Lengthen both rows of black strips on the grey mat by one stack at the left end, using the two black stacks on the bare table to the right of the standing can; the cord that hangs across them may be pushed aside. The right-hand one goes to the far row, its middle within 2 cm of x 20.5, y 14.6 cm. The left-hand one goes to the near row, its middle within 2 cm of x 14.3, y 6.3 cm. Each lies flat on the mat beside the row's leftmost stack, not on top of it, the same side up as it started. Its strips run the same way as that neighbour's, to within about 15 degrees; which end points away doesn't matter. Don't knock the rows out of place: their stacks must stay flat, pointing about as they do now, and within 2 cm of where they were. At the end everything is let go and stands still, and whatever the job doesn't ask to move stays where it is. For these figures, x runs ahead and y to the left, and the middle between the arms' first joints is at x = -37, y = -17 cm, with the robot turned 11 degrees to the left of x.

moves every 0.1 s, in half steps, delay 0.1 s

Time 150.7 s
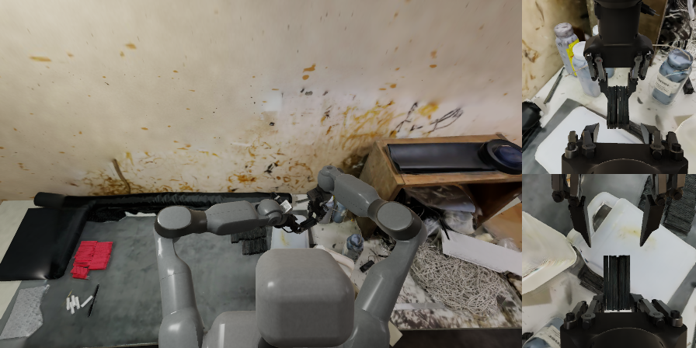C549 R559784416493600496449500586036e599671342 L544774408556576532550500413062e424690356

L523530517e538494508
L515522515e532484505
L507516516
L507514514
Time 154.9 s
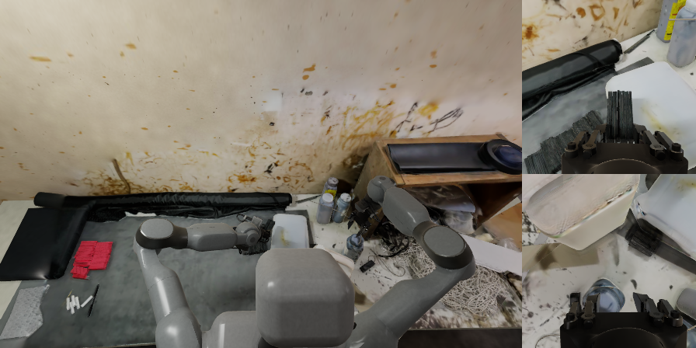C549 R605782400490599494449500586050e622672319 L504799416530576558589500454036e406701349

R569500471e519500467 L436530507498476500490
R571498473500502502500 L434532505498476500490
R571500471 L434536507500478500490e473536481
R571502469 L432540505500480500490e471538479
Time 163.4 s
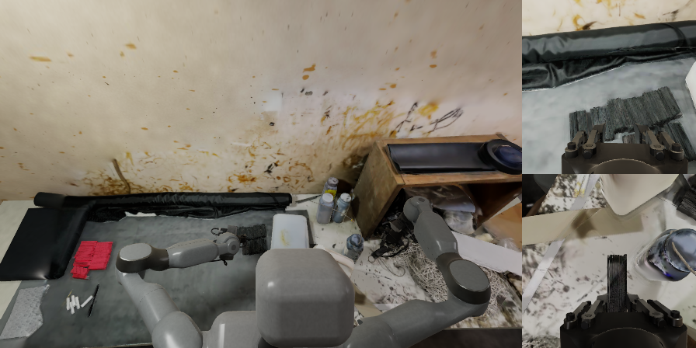C549 R639795385489599492449501586026e636693304 L470813418508577563599500487042e390719336

R467444516 L544476494500516500500
R451452520e490464510 L560470493498520500500
R459466518e489462515 L544478496500514500500e508502508
R457480522 L544476496500514500500e508506506
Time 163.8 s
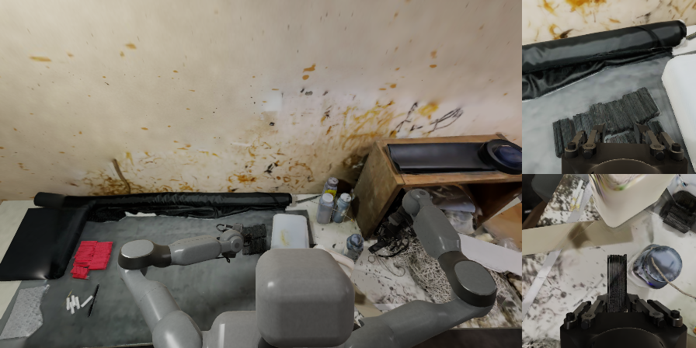C549 R632785387488599493449500586026e636689303 L479808417515577561597500476042e392717338

R441490527 L552478490498518500500
R431494529 L564468493500520498500
R431496527 L562468493500520500500
R429498527e470460541 L562468493500522500500
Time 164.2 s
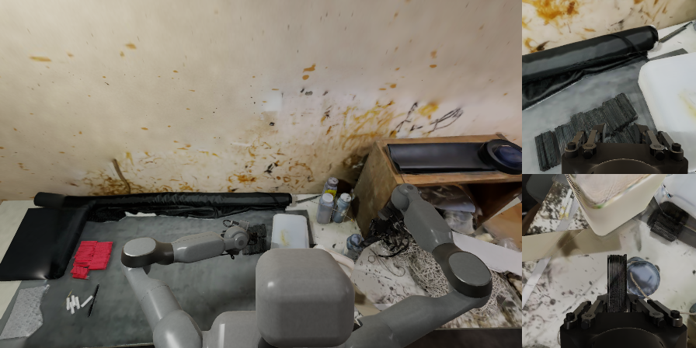C549 R621783391488599493450500586026e633684308 L489803415522578559593500464042e394716340

R425500529500500500490e464456546 L564466493500522500500
R433496527 L560466495500520500500
R431496529 L562466495500522500500
R429500527 L560466495500522500500e531460525
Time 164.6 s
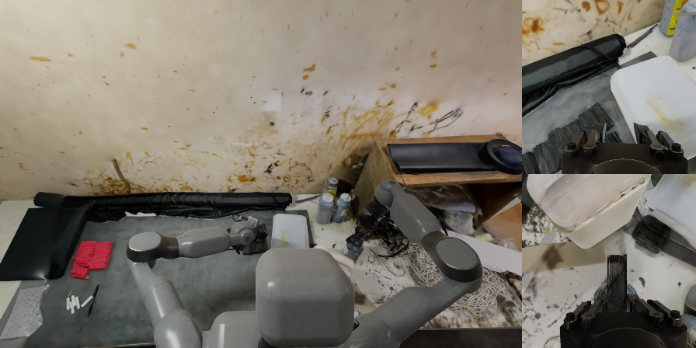C549 R607783397488599494451500587026e627678316 L502796413531578554587500450042e399712344

R427500527 L560466497500520500504e535454526
R425500527e456472546 L558468495500520502500
R425500529e452470548 L556470493498520502500
R431500527 L558470495500522502500
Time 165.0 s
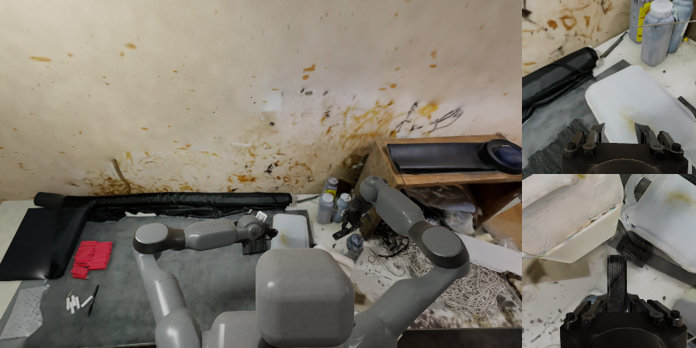C549 R593784402487599494451499587026e621675323 L514789412539579548578499438045e405705349

R429500529 L560466499500520500500e545444522
R429500529 L560468495500520500500e549436520
R427498531 L554468500502520504500
R427500531 L552472496500520504500
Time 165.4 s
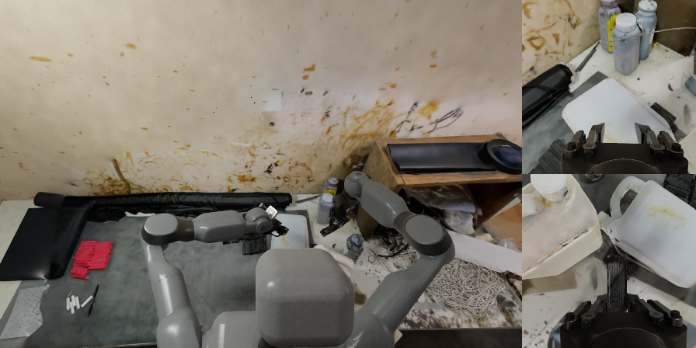C549 R580784408488599493450500587026e613672331 L527782410546579541568499426046e413696353

R431500527 L552472498500520502500
R455500518e463488526 L534478500500512500500e538448506
R463500516e465488522 L528484501500508500500e538442502
R469498517 L522488501502510504500
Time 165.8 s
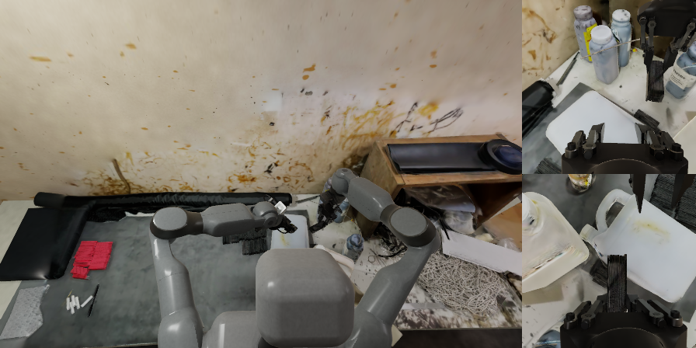C549 R568784412488599493450500587026e606671337 L536777409550579535559499419046e421689355

R467498518 L524490499500510502500
R471500513 L518492499500508502500e528466501
R476500509 L516492501e530460499
R480498509 L510494502500504502500
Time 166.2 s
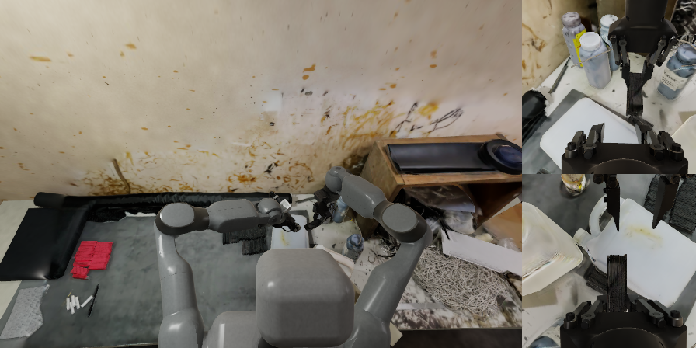C549 R563784414488599493450500587026e602671340 L541775409552579532554500416046e426683355

R484498509 L508498500
R484498507 L506498502500504500500
R484500507e480492509 L510498500e522474497
R486500507e480490509 L510496502500504502500e526468497
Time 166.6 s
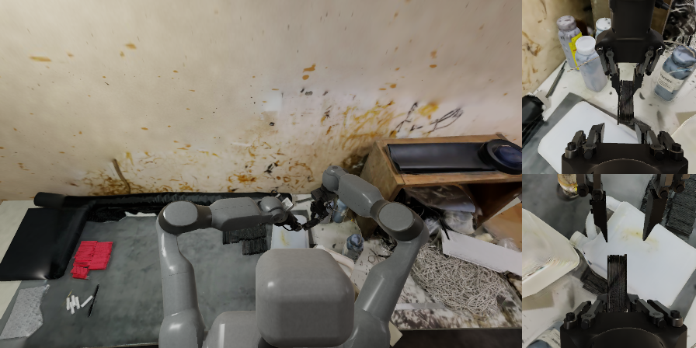C549 R560784415488599493450500587026e600671342 L543773408553579531552499414046e429680355

R490498508 L506496500
R492496506
R494496504 L500504500
R496498502 L500504500
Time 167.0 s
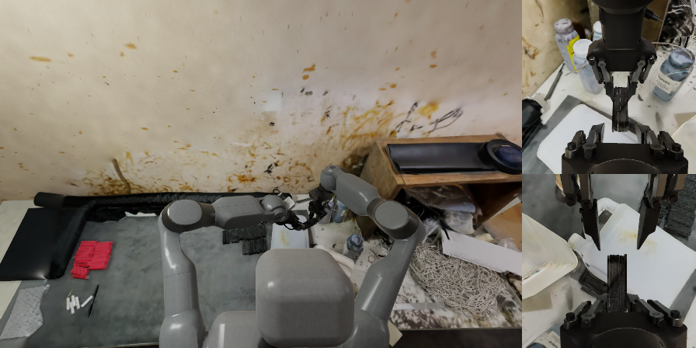C549 R559784416488599493450500587026e597670343 L544772409553580530550500413046e432676354

R496498502 L500504500
R496498502 L498504500
R496498502 L498504498
L500504498
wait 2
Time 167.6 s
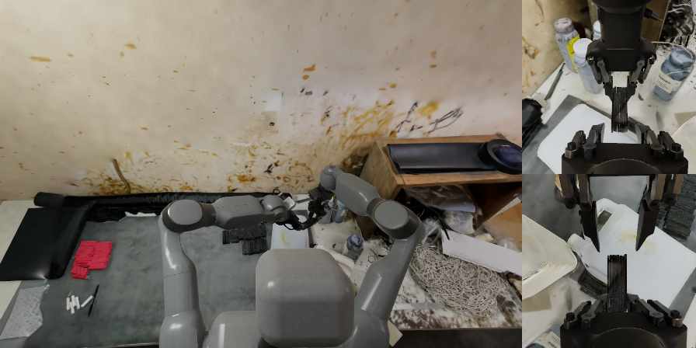C549 R558784416488599493450500587026e597670343 L544773409552580530550500413046e433677355

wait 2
L510518506
L518530509
L520532509
L515522511
L512518509
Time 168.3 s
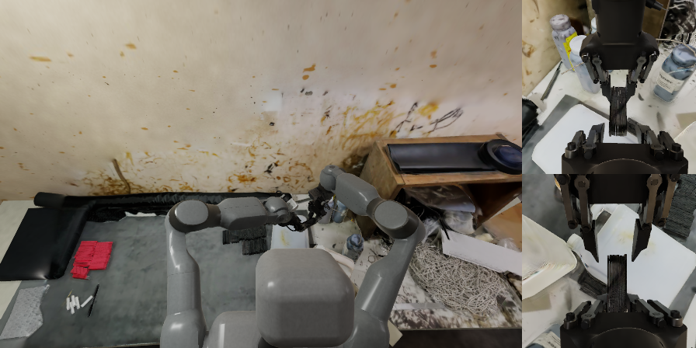C549 R558784416488599493450500587026e597670343 L547778410552580530550500413046e436679356

L510516508
L510514506
L508512506
L508512506
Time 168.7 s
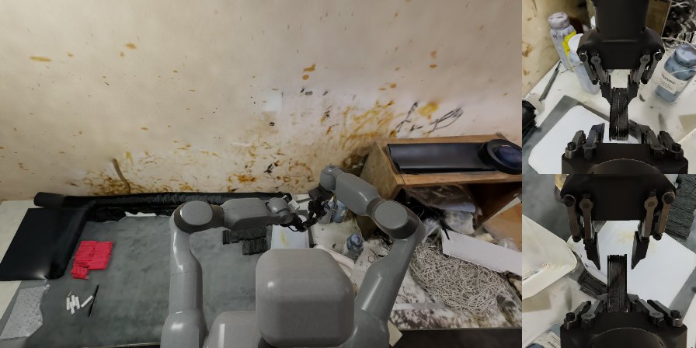C549 R558784416488599493450500587026e597670343 L549781411552580530550500413046e439682357

L508512506
L506508504
L504504502500502500460
L502500502500502498460
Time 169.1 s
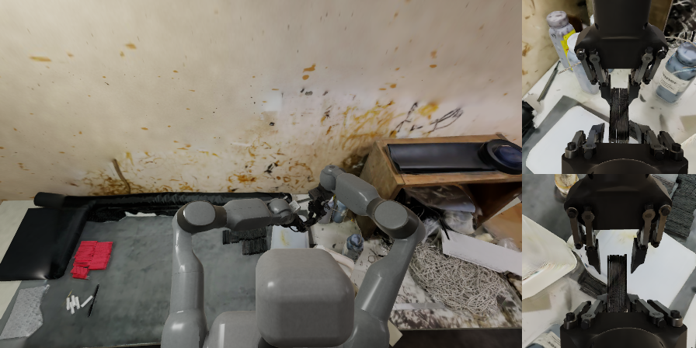C549 R558784416488599493450500587026e597670343 L551783412552580530550500413040e440683358

L500500502500500500465
L502500498500500500474
L502500500500500500474
L502500498500500500474
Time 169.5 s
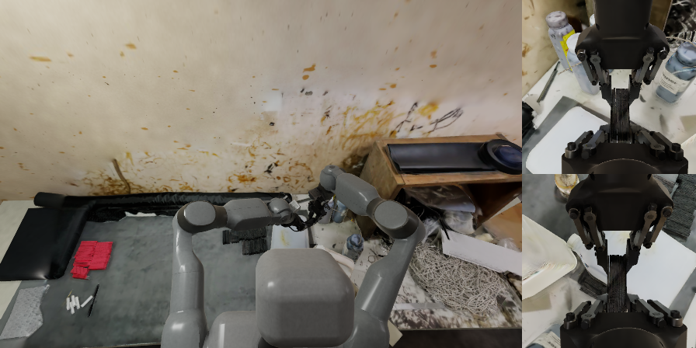C549 R558784416488599493450500587026e597670343 L551783412552580530550500413026e441683358

L502500498
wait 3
R500498500500500500515
R500498500500500500515
R500498500500500500513
hold
L498498502
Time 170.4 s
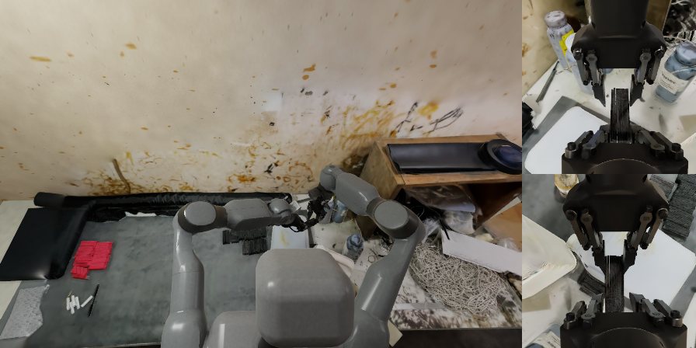C549 R558784416488599494450500587040e597670343 L551783412552580530549500413026e440684358

hold
hold
R508486504500500500512 L470504493500492500490
R516472509500500500512 L443512485500486500490
R519466513500500502508 L441514479500488500490
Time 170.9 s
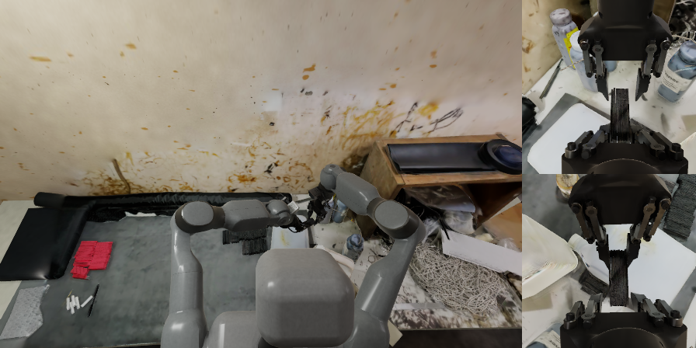C549 R559782416488599493450500586047e597669343 L547783411551580532553500415026e438684357

R519464513500502502514 L443522479500484500490
R519462513500502500513 L437528485500476500490
R515468513502500500509e492482494 L445528487498478500490e456526494
R515468513502500500514e490480494 L447530486498478500490e458532496
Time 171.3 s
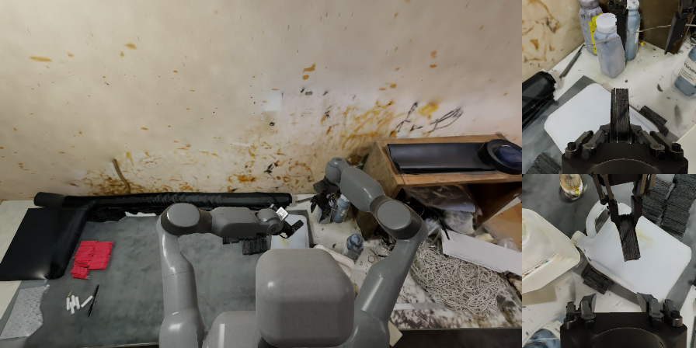C549 R563775418488599493450500587062e597668342 L535787409546579540565500424026e427685356

R521464513502500498512 L444530491500472500490
R517466513502500500508 L451528488500478500490
R508482506 L451528486498478500490
R502496502e486488501 L438532491498472500490
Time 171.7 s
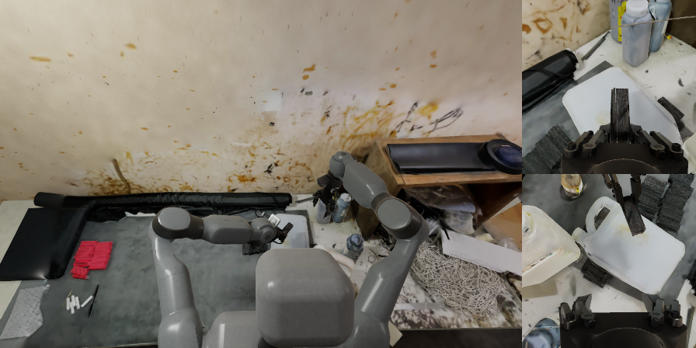C549 R566769420488599494450500587075e596665341 L524792408538579547578500437026e420690355

Re482486503 L448530490498476500490e466538492
L447532488498476500490e466542492
L444530491500472498490
L449526490500478500490
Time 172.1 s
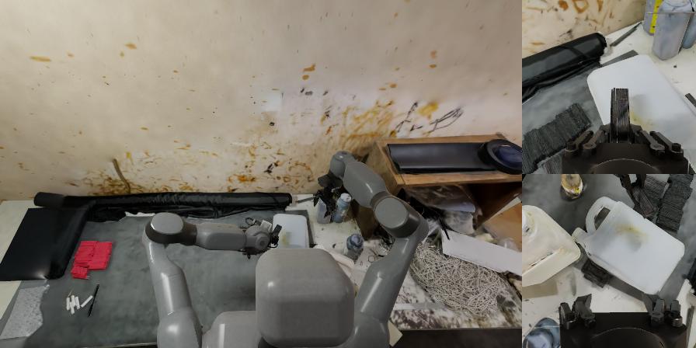C549 R566769420488599493450500587075e594663341 L512798407528579554589500454026e414696353

L451532488498480500490
Re482488503 L444536491498474500490
Re480486503 L441538489498476502490
L445540489500480500490e473540487
